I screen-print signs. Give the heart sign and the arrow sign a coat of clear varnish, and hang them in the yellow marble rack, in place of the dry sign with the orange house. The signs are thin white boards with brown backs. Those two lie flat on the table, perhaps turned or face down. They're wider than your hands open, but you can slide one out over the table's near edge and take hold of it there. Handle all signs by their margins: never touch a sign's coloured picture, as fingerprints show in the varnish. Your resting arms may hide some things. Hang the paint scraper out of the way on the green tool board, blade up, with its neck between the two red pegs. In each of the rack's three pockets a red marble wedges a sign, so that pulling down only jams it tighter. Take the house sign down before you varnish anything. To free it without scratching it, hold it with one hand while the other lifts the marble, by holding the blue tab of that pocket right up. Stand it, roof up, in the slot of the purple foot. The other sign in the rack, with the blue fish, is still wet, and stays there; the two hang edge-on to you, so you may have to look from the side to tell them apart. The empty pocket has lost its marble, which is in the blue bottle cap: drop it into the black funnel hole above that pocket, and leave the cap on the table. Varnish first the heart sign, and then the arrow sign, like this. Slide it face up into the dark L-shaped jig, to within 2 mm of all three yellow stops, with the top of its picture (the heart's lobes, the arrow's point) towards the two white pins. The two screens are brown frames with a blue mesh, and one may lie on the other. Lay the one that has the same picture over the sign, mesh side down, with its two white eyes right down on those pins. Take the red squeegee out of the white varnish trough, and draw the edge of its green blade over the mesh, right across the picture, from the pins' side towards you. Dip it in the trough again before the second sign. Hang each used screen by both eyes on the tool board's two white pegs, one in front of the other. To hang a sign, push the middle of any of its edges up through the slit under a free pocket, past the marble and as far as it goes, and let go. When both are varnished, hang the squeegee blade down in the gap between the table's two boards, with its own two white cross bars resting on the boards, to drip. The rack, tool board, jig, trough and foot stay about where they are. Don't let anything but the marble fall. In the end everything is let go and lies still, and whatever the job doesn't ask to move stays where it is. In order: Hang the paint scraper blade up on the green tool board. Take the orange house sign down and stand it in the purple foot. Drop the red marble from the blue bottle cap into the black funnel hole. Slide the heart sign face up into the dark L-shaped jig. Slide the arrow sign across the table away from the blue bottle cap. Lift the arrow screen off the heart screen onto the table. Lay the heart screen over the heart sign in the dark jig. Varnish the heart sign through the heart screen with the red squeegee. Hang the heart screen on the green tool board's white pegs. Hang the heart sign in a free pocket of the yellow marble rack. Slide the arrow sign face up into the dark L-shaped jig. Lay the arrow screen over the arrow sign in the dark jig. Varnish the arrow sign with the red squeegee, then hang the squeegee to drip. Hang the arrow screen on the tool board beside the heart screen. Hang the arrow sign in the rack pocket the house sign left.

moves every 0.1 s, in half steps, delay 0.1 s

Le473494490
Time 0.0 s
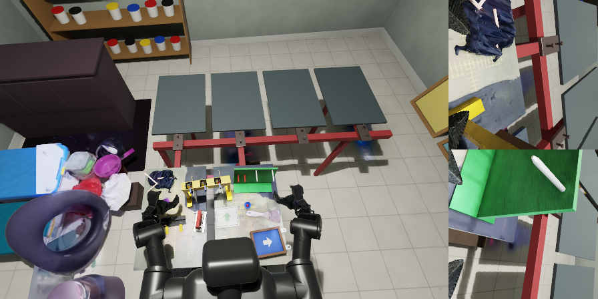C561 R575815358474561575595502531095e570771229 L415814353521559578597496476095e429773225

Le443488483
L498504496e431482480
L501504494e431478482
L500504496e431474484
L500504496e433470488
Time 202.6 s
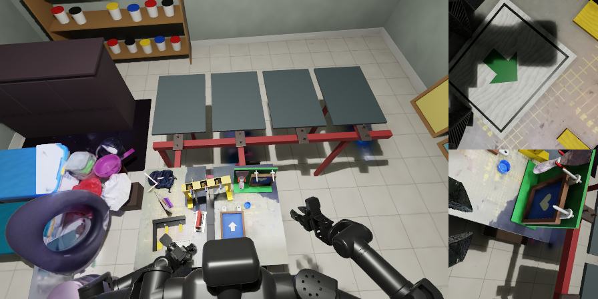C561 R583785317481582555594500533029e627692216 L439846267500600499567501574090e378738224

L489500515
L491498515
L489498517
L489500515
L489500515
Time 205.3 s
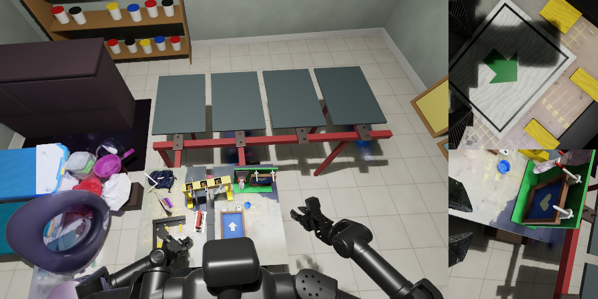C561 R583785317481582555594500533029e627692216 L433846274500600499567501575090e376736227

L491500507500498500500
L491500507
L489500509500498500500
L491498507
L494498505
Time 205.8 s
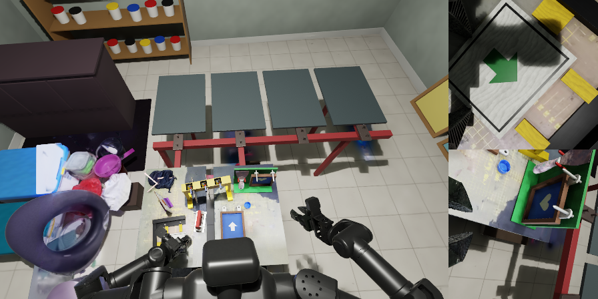C561 R583785317481582555594500533029e627692216 L431846276500600499566500575090e376736227

L494500503
L494500505
L492500505
L492500505
L492498505
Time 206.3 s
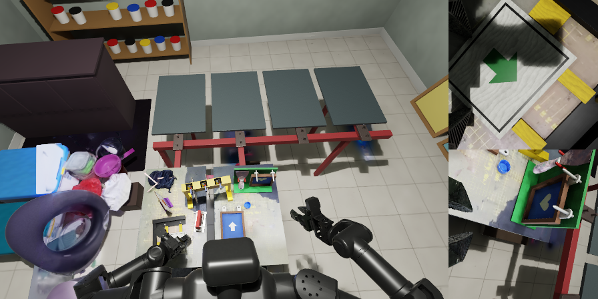C561 R583785317481582555594500533029e627692216 L431846277501600499566500575090e376735228

L494498505
L494498505
L496500506
L496500506
L496498506
L496498506
L500492502
L504488500
L504476498
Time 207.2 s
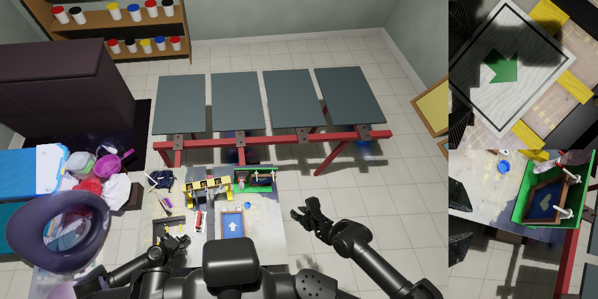C561 R583785317481582555594500533029e627692216 L431845277500600499565501576090e375735228

L504470496
L504474494
L504482494
L502492494
L502498496
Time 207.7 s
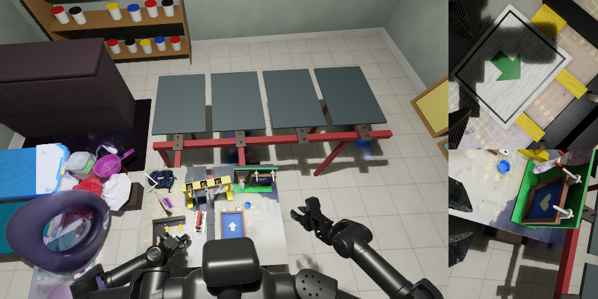C561 R583785317481582555594500533029e627692216 L431840277500600500566500576090e374732228

L502500494
L502498496
L502498496
L502500496
L502500496
L502500496
L502500496
L502500496
L500500496
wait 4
L516494505506510499460
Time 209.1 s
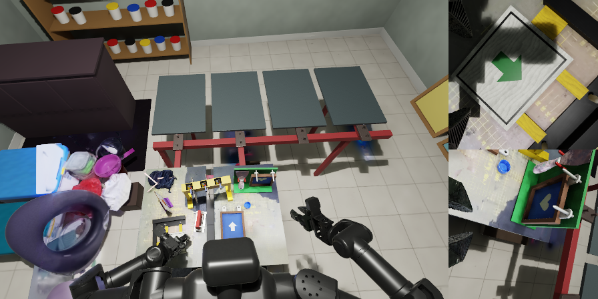C561 R583785317481582555594500533029e627692216 L431840277500600499566500575090e374732228

L531488513512522497460
L553480519519540494460
L564476527523552492464
L570472530527556490479
L572470530527554490488
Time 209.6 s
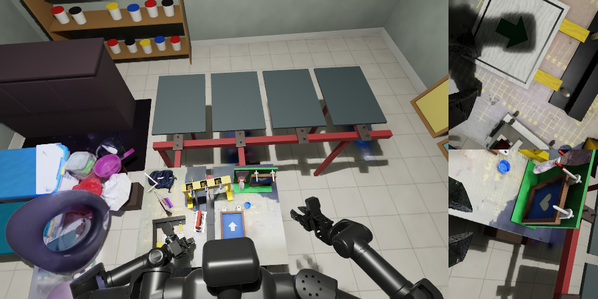C561 R583785317481582555594500533029e627692216 L442836281507599514585487550040e374732229

L574470526527554490500
L578470529529556488500
L578470529527556488500
L578470533527554488500
L581472541529554490500
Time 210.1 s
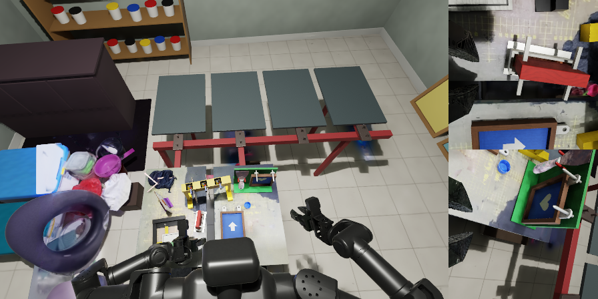C561 R583785317481582555594500533029e627692216 L464827289531590530595470492032e375734234

L581476543529556492500
L580480553527556492500
L575484563524556496500
L572490574524556502500e543538586
L569492584524558504500e550532601
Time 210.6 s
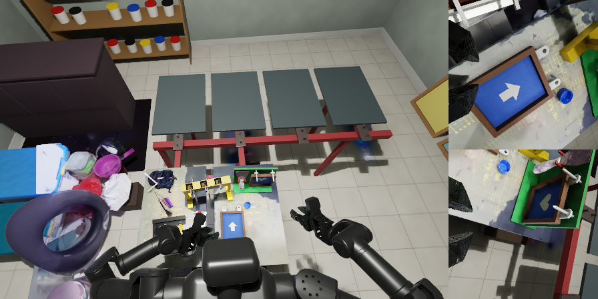C561 R583785317481582555594500533029e627692216 L482824298550582528578472444032e381742244

L561496587521560508500
L555500587519558510500
L549502580519558512500
L542504574519558516500
L533502559517556515500
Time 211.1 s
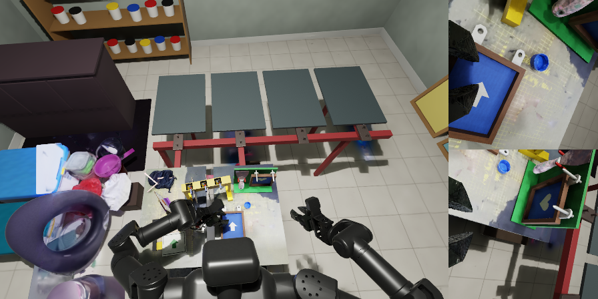C561 R583785317481582555594500533029e627692216 L497825316556582513538489408032e395745268

L526500548515552515500
L515514535511536511500
L512524525509524507500
L503528510503512506500
L502520504
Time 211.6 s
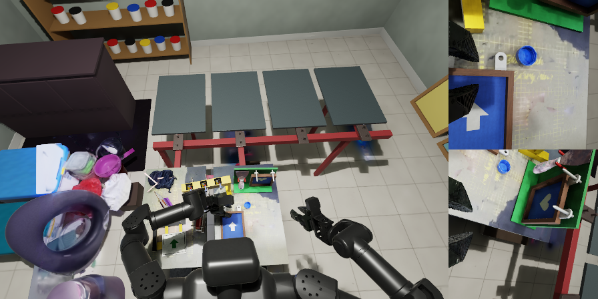C561 R583785317481582555594500533029e627692216 L502828325551586502505500400032e404740283

L502510504
L500504502
hold
hold
L502516500
L502532500
